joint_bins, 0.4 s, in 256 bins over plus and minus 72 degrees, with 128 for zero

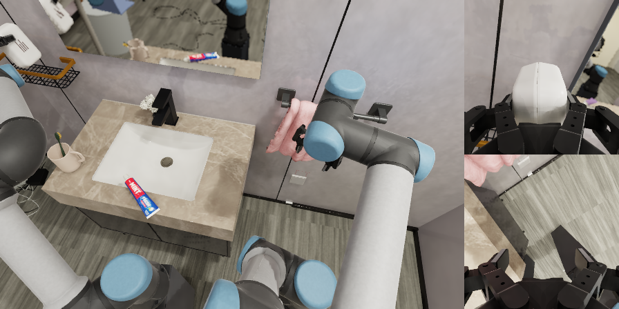R joints -204 -117 115 -88 -91 18, 325 -254 290, 0 -2 -100, -67 -75 1, 85. L joints -138 -42 49 -161 -145 4, 697 790 403, 93 -26 -26, -18 -94 29, 55. Camera -104 -26 945, 55 1 -83, 4 -100 1

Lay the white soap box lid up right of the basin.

128 128 128 128 128 128 255 128 128 128 128 128 128 46
